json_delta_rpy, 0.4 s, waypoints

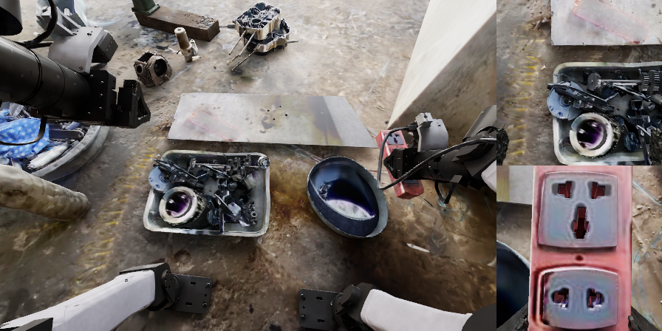R 332 -331 101, 52 6 -85, 10 -100 -1, 47. L 273 247 305, 46 1 -89, 0 -100 -1, 94. Camera 58 -7 557, 46 9 -88, 10 -99 -5

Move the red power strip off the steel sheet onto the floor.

{"right": {"position": {"x": -22.2, "y": -53.7, "z": -17.9}, "rotation": {"roll": -1.2, "pitch": -0.4, "yaw": -10.5}, "grip": 0.04}}
